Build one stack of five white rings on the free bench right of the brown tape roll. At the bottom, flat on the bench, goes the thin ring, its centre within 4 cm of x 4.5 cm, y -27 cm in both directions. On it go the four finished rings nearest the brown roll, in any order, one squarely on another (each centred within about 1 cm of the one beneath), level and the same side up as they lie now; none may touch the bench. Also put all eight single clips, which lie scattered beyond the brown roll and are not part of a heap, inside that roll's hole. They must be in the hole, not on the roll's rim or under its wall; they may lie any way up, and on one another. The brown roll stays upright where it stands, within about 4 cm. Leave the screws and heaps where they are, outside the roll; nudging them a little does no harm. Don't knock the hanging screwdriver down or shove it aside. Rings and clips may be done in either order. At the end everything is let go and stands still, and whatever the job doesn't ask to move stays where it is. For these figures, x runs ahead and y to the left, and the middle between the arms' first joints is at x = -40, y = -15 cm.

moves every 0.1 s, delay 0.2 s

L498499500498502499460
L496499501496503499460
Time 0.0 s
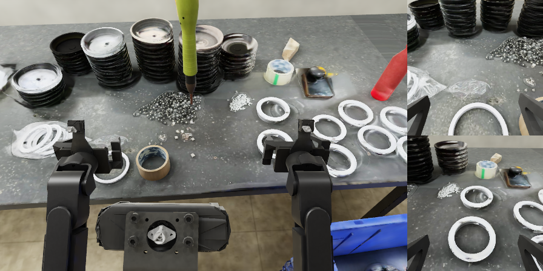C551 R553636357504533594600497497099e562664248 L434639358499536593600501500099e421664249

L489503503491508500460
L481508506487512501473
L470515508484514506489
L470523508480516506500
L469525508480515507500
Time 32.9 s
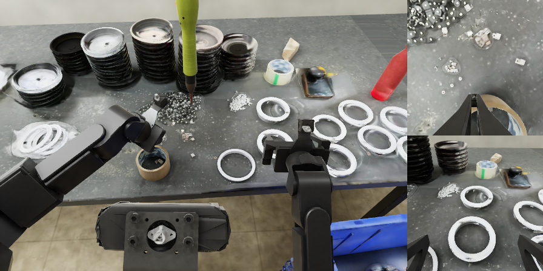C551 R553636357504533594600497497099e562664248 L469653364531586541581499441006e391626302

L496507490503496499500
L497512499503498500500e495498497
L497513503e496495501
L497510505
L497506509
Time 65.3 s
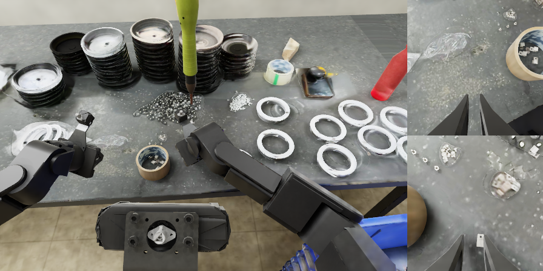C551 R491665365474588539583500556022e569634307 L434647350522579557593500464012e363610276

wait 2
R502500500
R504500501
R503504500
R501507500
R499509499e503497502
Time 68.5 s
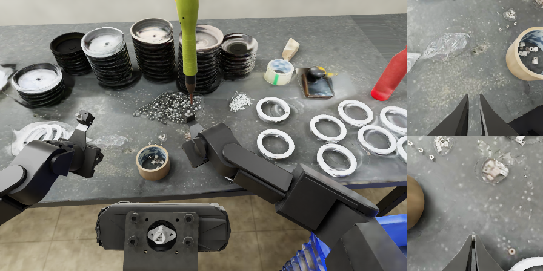C551 R495662361475589538584500554005e575630308 L434647350522579557593500464012e363610276

R495494499
R496495499
R496495499
R497495499
R498497500
R498498500
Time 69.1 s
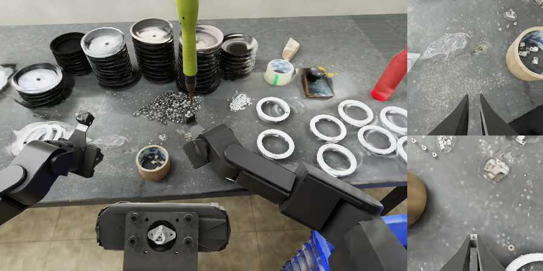C551 R495661361474588539583500555007e576628309 L434647350522579557593500464012e363610276

hold
hold
R490501497
R481501495501499501500
R471491491502497501500
R465482486501496501500
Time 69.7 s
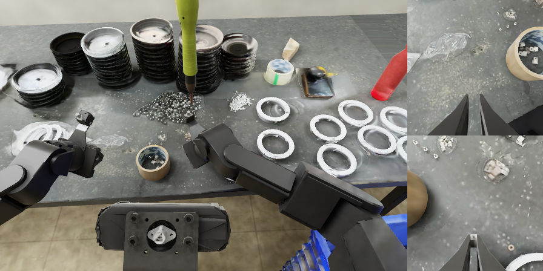C551 R494661360474588540583499555007e574627311 L434647350522579557593500464012e363610276

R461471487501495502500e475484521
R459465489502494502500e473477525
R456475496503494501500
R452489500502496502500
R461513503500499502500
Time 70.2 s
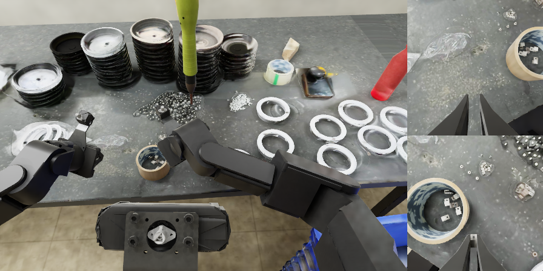C551 R476648357470586541579498561004e563623317 L434647350522579557593500464012e363610276

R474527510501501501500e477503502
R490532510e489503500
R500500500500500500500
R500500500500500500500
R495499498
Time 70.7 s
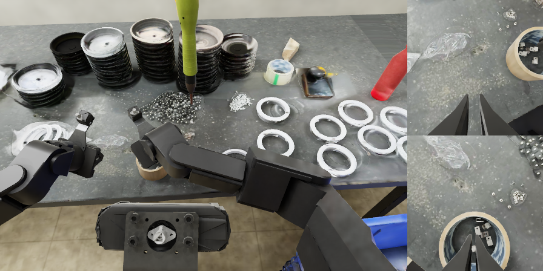C551 R464654358467584543578499563004e553622320 L434647350522579557593500464012e363610276

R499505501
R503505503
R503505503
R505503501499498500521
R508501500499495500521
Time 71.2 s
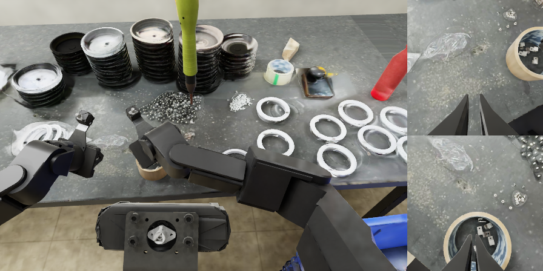C551 R462652357465583543576499564004e555622320 L434647350522579557593500464012e363610276

R517497496500487501513
R528495495502481502500
R534493497505477505500
R532493497505474508500
R531500501504474509500
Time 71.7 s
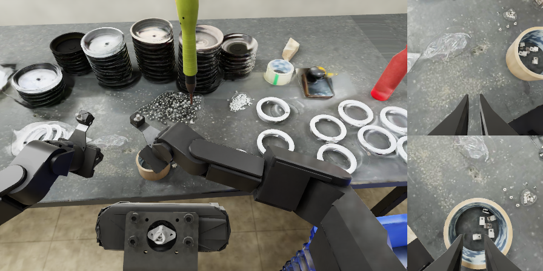C551 R468652353450581531553500585024e566620319 L434647350522579557593500464012e363610276

R531507507503475509500
R530517519501479507500
R530523526500482505500
R524526526499486502500
R519527525500489499500
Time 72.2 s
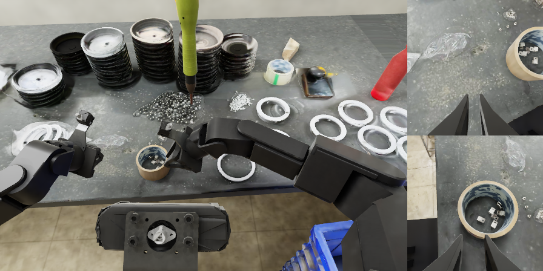C551 R478654350426567502502500600024e581613317 L434647350522579557593500464012e363610276

R507525518500492498500
R495522511499494498500e476505508
R491517504499496499500e480509505
R492513505
R497510503
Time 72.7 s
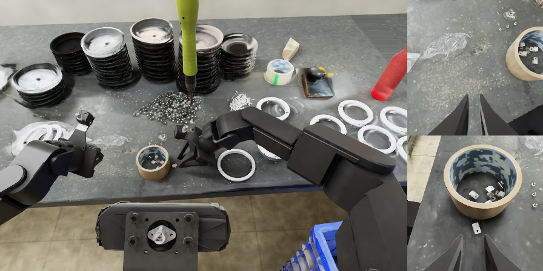C551 R482664356428569490485499599024e576610320 L434647350522579557593500464012e363610276

R498507500
R498503500
R497502500
R498502500
R497502500
R498502500
R500502501
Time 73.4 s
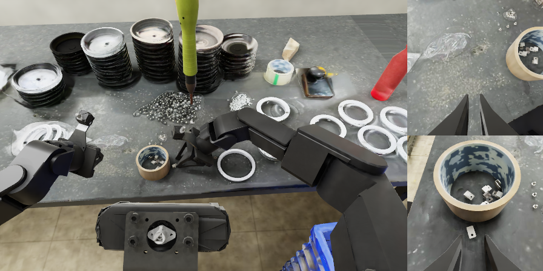C551 R481666357428568490486500599024e574611321 L434647350522579557593500464012e363610276

hold
hold
hold
hold
R497501497
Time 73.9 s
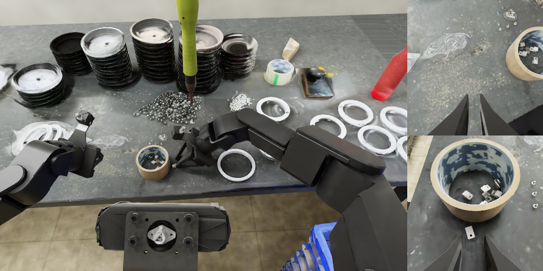C551 R481666357428568490487500599024e574612321 L434647350522579557593500464012e363610276

R495503495
R493503494
R493503495
R494502495
R496502495
R498501495
R499501495
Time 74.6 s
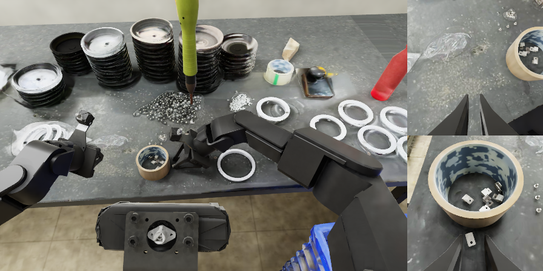C551 R479667357427568491487500599024e573613320 L434647350522579557593500464012e363610276

R498501496
R499501496
R499501496
R499501497
R499500498
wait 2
R500500499500499500483
R500500499500499500483
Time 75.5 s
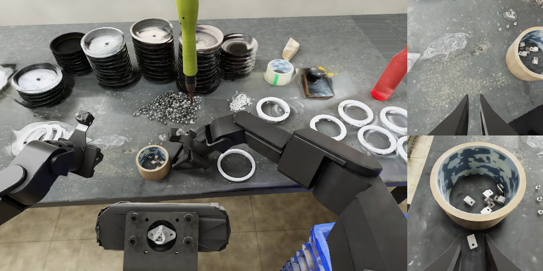C551 R479667356427568491487500599024e573613320 L434647350522579557593500464012e363610276

R501501501500500500491
R501500502
R501501502
hold
hold
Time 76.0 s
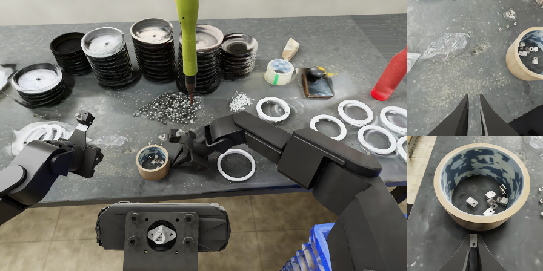C551 R479667356427567490486500599007e572613320 L434647350522579557593500464012e363610276

hold
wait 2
R504493501
R507486501500502500500
R510473501501510498500
R509461498501516498500
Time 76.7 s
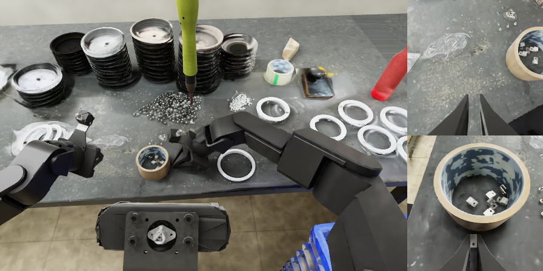C551 R479667355427568490486501599007e573613320 L434647350522579557593500464012e363610276

R505459491502520496500
R494465486501524494500
R479471479499523494500
R472475482498522494500
R462480490497520493500e455518509
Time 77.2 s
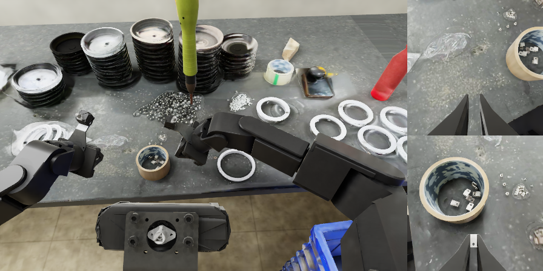C551 R482656357440578518528500596007e579614316 L434647350522579557593500464012e363610276

R459484494495519493500e445511514
R465494501494517494500
R474503507496513493500
R487514514497510494500
R492519514498506496500
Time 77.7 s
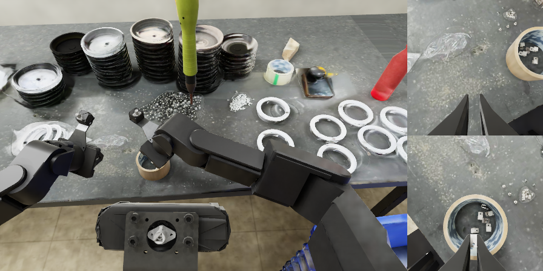C551 R466651354461588529560500580007e560620321 L434647350522579557593500464012e363610276

R499519512499505498500e492494504
R500517510499503499500e495493504
R501513507
R500508510
R499507507
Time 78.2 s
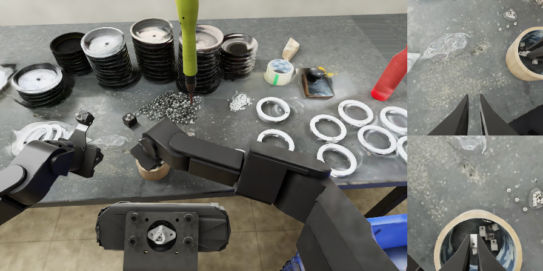C551 R462660358468590529566500575007e552619322 L434647350522579557593500464012e363610276

R499506505
R501504504
R501501503
R500500502
hold
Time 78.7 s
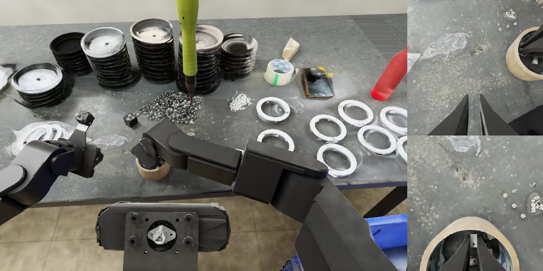C551 R462662360468590530567499574007e551619322 L434647350522579557593500464012e363610276

hold
R501500502
hold
hold
hold
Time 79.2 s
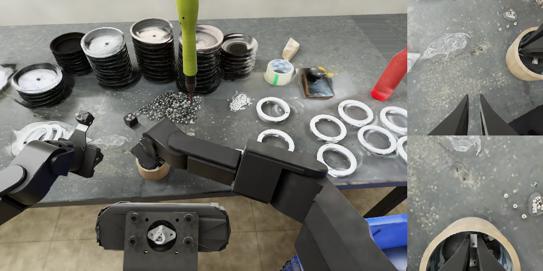C551 R462663360468590529567500574007e551620322 L434647350522579557593500464012e363610276

hold
R501499500500501500505
R501500500500501500505
hold
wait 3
R502491500
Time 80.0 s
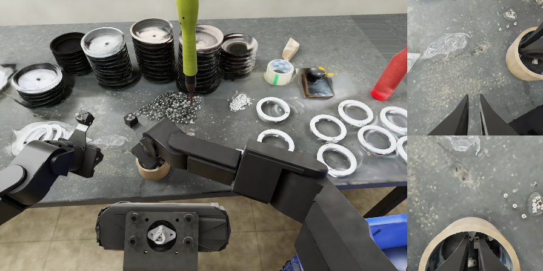C551 R462663360468590529567500574010e551619323 L434647350522579557593500464012e363610276

R503482499500502500500
R506473503503508502500
R506465508506513506500
R507469514510518509500
R510474519514521511500e503503498
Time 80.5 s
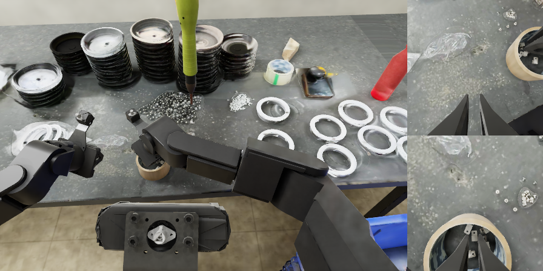C551 R464656361471589535576500565010e551619323 L434647350522579557593500464012e363610276

R512486523515520511519e501510494
R514496525516519508519
R520514529514518507511
R523521536515516507500
R533529541513513505500
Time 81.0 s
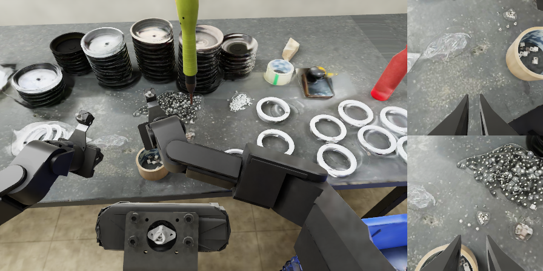C551 R470648375475568569594499535028e551624320 L434647350522579557593500464012e363610276

R537532540511509503500
R540527536506504501500
R546524533501501500500
R544516529498500498500
R537512522495499497500
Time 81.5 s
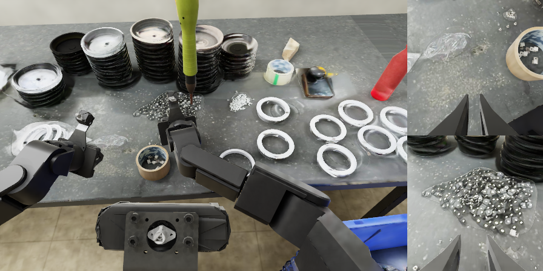C551 R479656390475551582596501528028e554632313 L434647350522579557593500464012e363610276

R521508514495499497500e510495501
R516503513496501497500e504496502
R508506509496501498500
R505508506496501499500
R504503505
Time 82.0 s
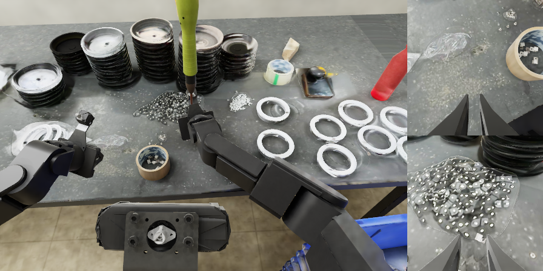C551 R490663396475559577595500531028e562631313 L434647350522579557593500464012e363610276

R503500504
R501497504
R501497504
R501497503
R500497503
R500498502
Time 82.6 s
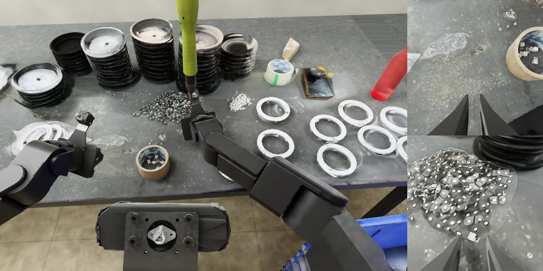C551 R492665397476561576595500531028e562630313 L434647350522579557593500464012e363610276

hold
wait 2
R500505500
R500510499
R501513499
R501513498
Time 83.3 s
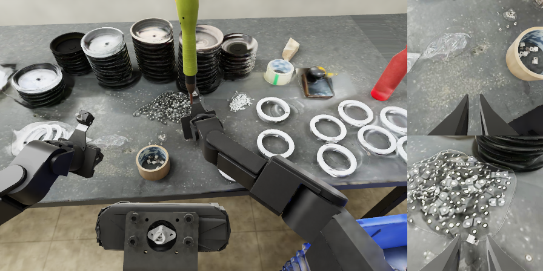C551 R492665398476561576595500530028e561630313 L434647350522579557593500464012e363610276

R501511497
R500509496
R499505496
R499503496
R499502497
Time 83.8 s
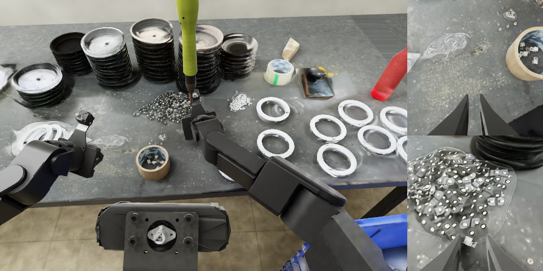C551 R492666398476560576595500530028e561630313 L434647350522579557593500464012e363610276

R498501498
R498500499
R498501500
R499503500
R500504501
R500503501500500500482
R500502500500501499482
R500502499500500499489
hold
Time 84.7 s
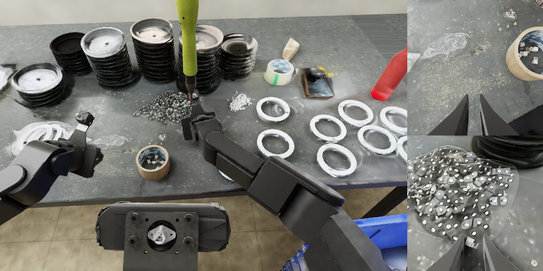C551 R491667399476561576595500530012e560630313 L434647350522579557593500464012e363610276

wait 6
R501496499501500500500
R500491499502500501500
R493485493505502502500
R486480488508503503500
R471481477507502504500
R463487470505503503500
